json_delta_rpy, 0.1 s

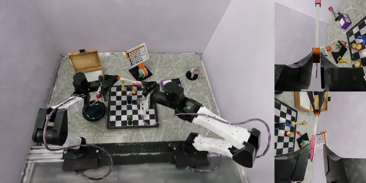R 243 -35 307, 52 81 -28, 40 6 92, 33. L 339 107 245, 19 -98 0, -37 -7 -93, 15. Camera -173 22 953, 52 -4 -86, -4 -100 2

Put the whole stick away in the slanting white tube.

{"right": {"rotation": {"roll": 0.1, "pitch": -0.2, "yaw": -0.2}}, "left": {"grip": 0.00}}
